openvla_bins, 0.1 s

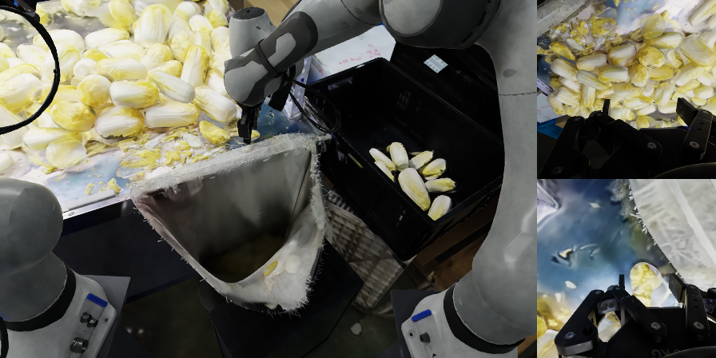R -51 -130 984, -3 62 78, -26 75 -61, 62. L -428 -260 578, -1 17 99, -100 -3 -1, 88. Camera 710, 2 -62 -79

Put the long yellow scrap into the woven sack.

128 129 129 128 128 128 181 128 128 128 128 128 128 255
